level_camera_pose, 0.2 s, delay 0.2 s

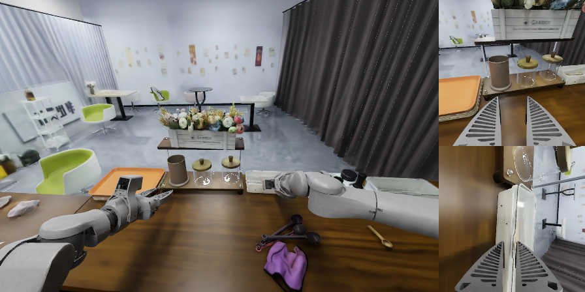R 245 536 635, 1 65 76, 1 -76 65, 24. L -219 449 503, 23 44 87, 97 0 -25, 52. Base. Camera 609, -1 46 89, 100 2 0
R561634409501565576501424565024 L445612376523544587597500475052 B500500500

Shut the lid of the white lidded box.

R561635409501565576501424565025
